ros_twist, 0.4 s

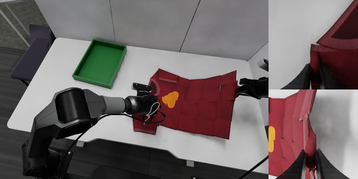R 368 -381 183, 30 28 -91, -10 -94 -32, 12. L 295 29 30, 32 29 -90, 11 -96 -27, 12. Camera 18 -21 708, 47 9 -88, 18 -98 0

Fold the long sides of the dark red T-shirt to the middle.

right_twist: {linear: {x: 0.000, y: -0.001, z: 0.000}, angular: {x: 0.00, y: 0.00, z: 0.00}}
right_gripper: {position: 0.000}
left_twist: {linear: {x: 0.000, y: 0.000, z: 0.000}, angular: {x: 0.00, y: 0.00, z: 0.00}}
left_gripper: {position: 0.000}
